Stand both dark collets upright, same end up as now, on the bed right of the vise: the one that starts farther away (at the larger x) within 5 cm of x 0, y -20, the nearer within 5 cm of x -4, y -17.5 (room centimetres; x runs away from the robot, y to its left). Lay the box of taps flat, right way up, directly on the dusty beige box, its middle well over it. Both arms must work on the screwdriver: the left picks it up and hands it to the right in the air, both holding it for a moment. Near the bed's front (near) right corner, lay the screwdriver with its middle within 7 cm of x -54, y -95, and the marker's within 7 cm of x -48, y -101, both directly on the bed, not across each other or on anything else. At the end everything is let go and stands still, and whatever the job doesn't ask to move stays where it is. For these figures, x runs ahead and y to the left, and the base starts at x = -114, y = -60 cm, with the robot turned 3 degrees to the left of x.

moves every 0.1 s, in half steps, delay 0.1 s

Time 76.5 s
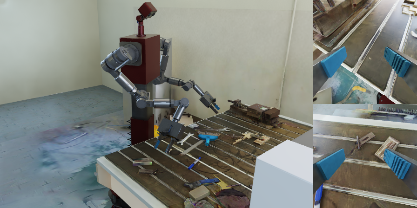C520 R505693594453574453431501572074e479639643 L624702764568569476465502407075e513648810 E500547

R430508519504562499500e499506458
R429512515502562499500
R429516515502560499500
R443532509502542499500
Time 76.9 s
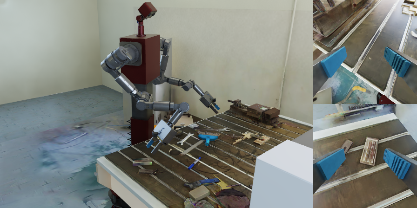C520 R489695598437575481471500596074e479640637 L624702764568569476465502407075e513648810 E500547

R461548504502524499500
R479530502500510500500
R494508502
hold
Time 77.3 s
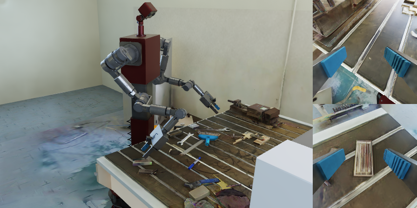C520 R482702599435575492487499599074e476641634 L624702764568569476465502407075e513648810 E500547

hold
R494526496502502499500
R490550495502504499500
R488548496
R489538498
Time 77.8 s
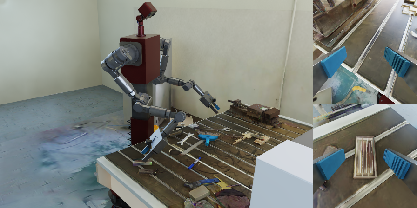C520 R481707598435576493488499599074e476641633 L624702764568569476465502407075e513648810 E500547

R491528499
R494522500
R497512499500500500468
R500502500500500500468e495502491
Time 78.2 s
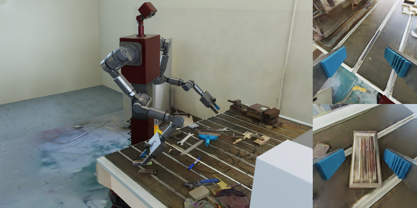C520 R480713598435576493488499599065e475642633 L624702764568569476465502407075e513648810 E500547

R500500500500500500488e495502491
R498502501500500500493
R500502500500500500493
R500502500500500500492
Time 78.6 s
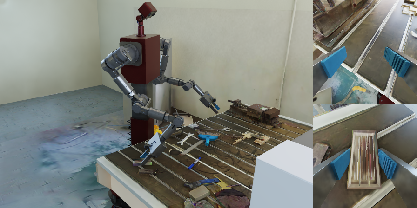C520 R479713598435576493488499599051e474642632 L624702764568569476465502407075e513648810 E500547

hold
hold
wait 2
R507470502
R516440502
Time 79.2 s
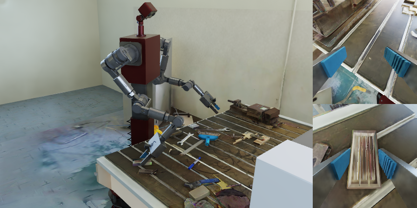C520 R479712598435576493489499599051e474642632 L624702764568569476465502407075e513648810 E500547

R539426479500484500490
R558422456500468500490
R572450431497452499490
R578482414497442499490
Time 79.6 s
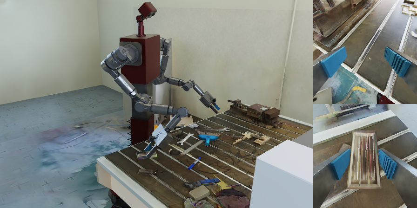C520 R489698592437576483472499596051e478640630 L624702764568569476464502407075e513648810 E500547

R580494409498438501490
R580494409498438501490
R577494412500438500490e496494461
R579494409500438500490e488498458
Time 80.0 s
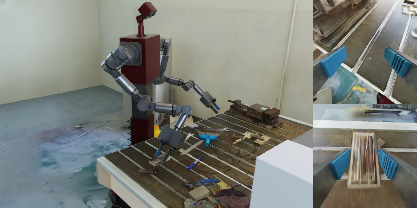C520 R506696573452576456431499572051e482637625 L624702764568569476464502407075e513648810 E500547

R578496408498438501490
R579494409497438499490
R580496413499438498490
R579496411500438500490
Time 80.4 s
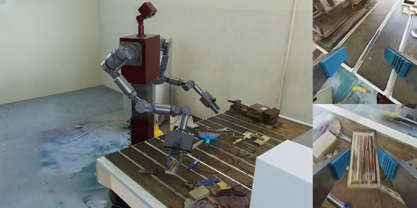C520 R524695554479576439405500532051e478637616 L624702764568569476464502407075e513648810 E500547

R577494410500438500490
R577494412499438498490
R576502413499440498490
R574506414499442498490
